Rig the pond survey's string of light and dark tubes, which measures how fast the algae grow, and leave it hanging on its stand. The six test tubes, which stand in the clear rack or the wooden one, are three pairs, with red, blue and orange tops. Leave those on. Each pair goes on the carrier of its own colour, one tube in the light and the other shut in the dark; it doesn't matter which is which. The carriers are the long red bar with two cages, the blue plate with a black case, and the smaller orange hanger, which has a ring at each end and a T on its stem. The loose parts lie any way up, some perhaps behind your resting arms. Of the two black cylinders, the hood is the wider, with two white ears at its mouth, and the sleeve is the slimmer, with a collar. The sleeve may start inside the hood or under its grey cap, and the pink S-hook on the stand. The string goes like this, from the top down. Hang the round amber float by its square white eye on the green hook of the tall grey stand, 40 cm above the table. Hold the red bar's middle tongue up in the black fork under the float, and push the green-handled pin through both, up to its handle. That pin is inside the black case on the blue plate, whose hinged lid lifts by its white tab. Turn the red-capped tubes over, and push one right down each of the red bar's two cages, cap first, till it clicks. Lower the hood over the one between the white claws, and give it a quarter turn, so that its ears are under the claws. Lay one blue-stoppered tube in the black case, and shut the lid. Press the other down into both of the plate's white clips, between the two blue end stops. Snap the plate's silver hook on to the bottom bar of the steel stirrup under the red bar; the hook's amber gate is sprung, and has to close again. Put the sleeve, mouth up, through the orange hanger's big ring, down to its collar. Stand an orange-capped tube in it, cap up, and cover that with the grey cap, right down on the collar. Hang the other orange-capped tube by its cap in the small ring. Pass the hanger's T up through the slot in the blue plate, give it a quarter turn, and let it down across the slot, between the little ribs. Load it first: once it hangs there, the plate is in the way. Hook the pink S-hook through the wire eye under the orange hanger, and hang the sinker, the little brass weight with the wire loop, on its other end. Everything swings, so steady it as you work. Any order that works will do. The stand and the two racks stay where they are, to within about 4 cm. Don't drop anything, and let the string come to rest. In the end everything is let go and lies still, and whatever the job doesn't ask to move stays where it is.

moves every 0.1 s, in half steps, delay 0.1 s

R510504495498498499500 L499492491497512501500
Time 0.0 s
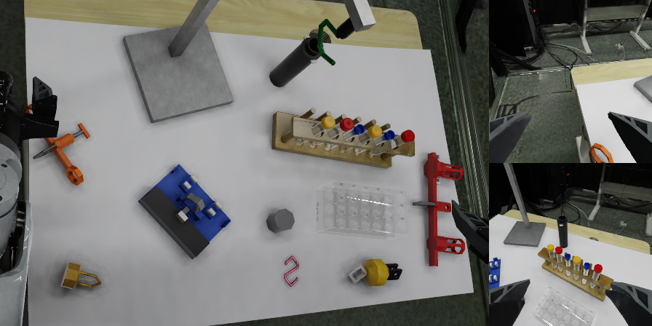C563 R652663292462558572589501545079e634639182 L496697329504559580600503493079e494656197

R519508487497498497500 L499486483497526503500
R521506488 L493484485499522504500
R519508487496498499500e525476488 L493486485497522503500
R522508486494496498500e532470486 L498482482497528503500
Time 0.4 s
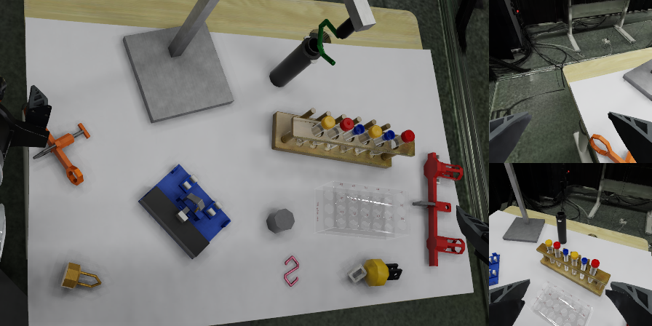C563 R654664291462559571589501546079e635638182 L496695327513561578598504481079e487654196

R520512486495496496500 L492484487497522503500
R522510486497496497500 L494486485497522503500
R522510484496496499500 L498484482497528503500
R521506488496498499500e522474491 L492484487499522504500
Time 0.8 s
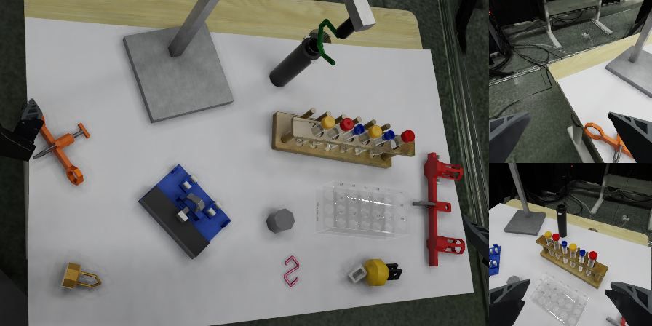C563 R658665289461562569587501549079e639634180 L496692323526563573593504463079e476649196

R519506487497498497500e523470489 L492484487497522501500
R522512484493498496500 L498484482496526501500
R519510487 L491484489499520504500
R521506488497496497500 L494484487499522504500
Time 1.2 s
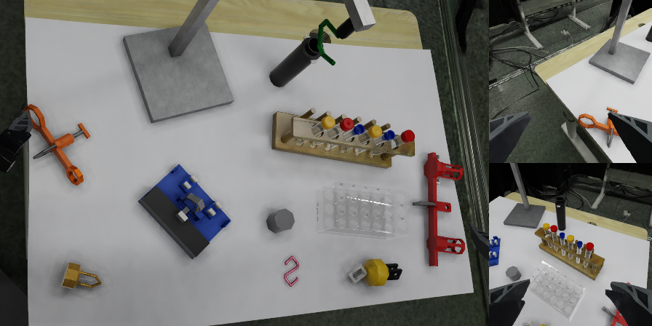C563 R663667286461564566587501550079e644629179 L495689319539566565584504445079e465643198

R524508485497496497500e523474495 L496484482497528503500
R521508488e522472493 L494486487497522503500
R520510486495498496500 L494486487497522503500
R522510484495496496500 L498484482497528503500
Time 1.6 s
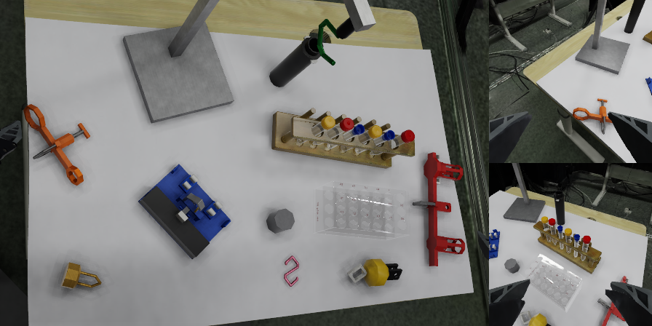C563 R667668284461566564586500552079e647626178 L495686316548568556573505432079e457637200

R519508487 L494486487497522503500
R521508488496498499500 L496488486497522503500
R522508486494496498500e522472499 L498486482497524501500
R521506488495498496500e522468497 L494486487497522501500
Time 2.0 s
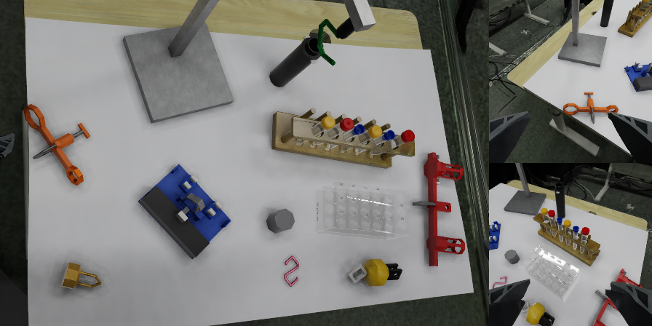C563 R670670281460568562584500554079e649623179 L495683312556570545560504420079e452632204

R519510487 L496488488497520503500
R517508489497498497500 L496488488497520503500
R517506489 L498488489497520501500
R514504490498496499500 L497490490497516501500
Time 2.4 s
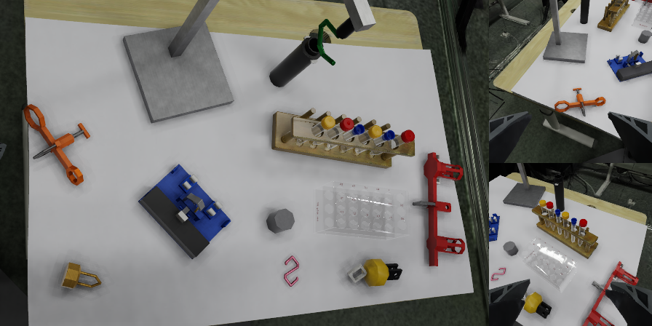C563 R674671279461570560584500555079e652620178 L494681310560571536548503412079e448628207

R513506492496498499500e517474499 L496492492499514502500
R513504494e518472498 L496492492499514502500
R510508489 L496492492497512501500
R511506491498498499500 L498492493497512501500
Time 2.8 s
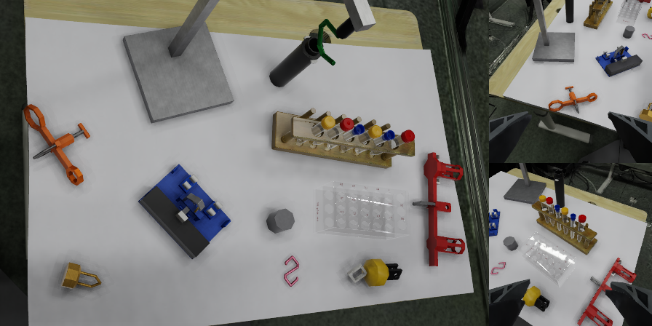C563 R677672278461572558583500556079e655616178 L494679307564572527537502407079e447626211

R508504494 L498494493499510502500
R508504496498498499500 L498494495499510502500
R506502496e511480499 L498496495499508502500
R506502496e511478499 L499496497499506502500e489482509
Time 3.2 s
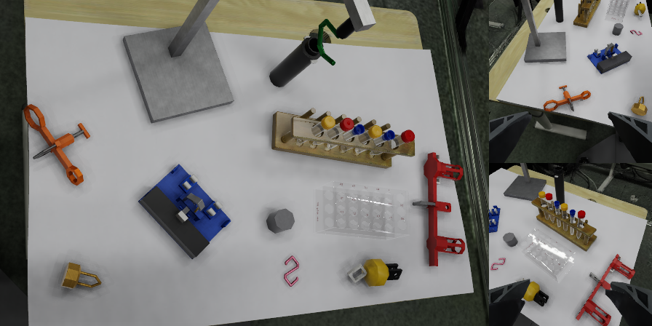C563 R678672277461572557582500557079e656615179 L493677306565573522530501405079e446624213

R507506492497498497500 L499496496500506500500e489480509
R506506494 L498496495499508502500
R506504496 L498496495497508501500
R508504496 L499496496500508500500
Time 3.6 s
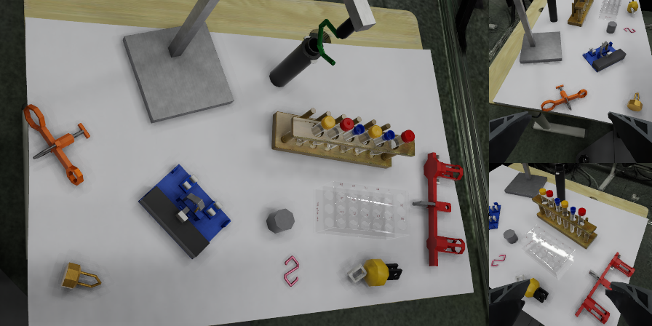C563 R679673276461573556582500557079e657612179 L493677305565574518525501403079e444622214

R506502496498500499500 L497496497500508500500
R506502496e509486503 L498496495497508501500e490480511
R506504496498498499500e509486503 L499494497499506502500e488476511
R508504494 L498496495499508502500
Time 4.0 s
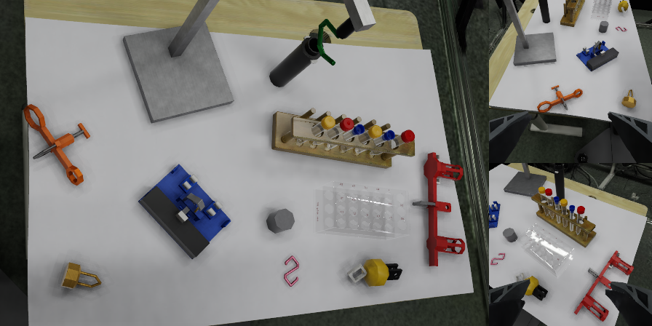C563 R680673276461573556582500557079e658611179 L493676304566574514521500402079e443620216

R506504496 L499496496500508500500
R503502497
Le495490502
Le496490501
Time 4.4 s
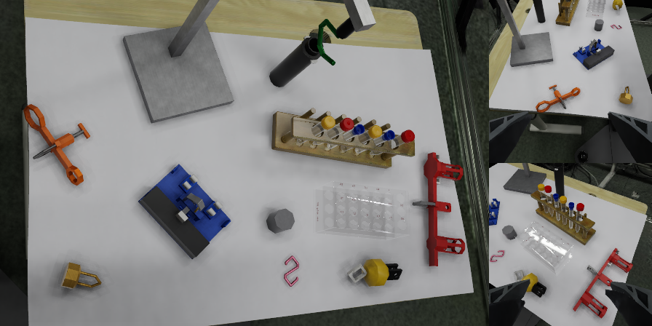C563 R682674275461574555582500558079e658611179 L493675303566574511517500401079e443619217

hold
hold
hold
L520508498499494485500
L538518494497488472500
